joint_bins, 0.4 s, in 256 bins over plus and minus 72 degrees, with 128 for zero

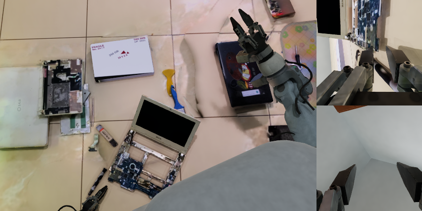R joints -85 63 44 89 -114 -17 48, 468 -363 455, 87 31 38, -45 81 38, 59. L joints 51 -40 75 -50 46 -7 -65, 180 245 30, 46 -79 -41, -33 27 -90, 18. Camera 115 44 1202, 24 -11 -96, -39 -92 0

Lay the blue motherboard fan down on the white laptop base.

128 128 128 128 128 128 128 151 125 147 129 100 131 134 134 126
